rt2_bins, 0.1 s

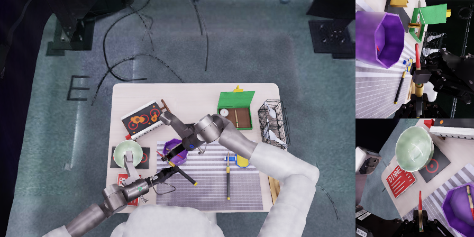R 330 22 140, -23 60 -77, 61 -53 -59, 6. L 284 -21 141, 46 -82 -35, 25 -26 93, 11. Camera 74 -17 1281, 35 -1 -94, -1 -100 1

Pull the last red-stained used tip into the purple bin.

0 132 133 128 128 128 128 255 128 128 128 128 128 128 255
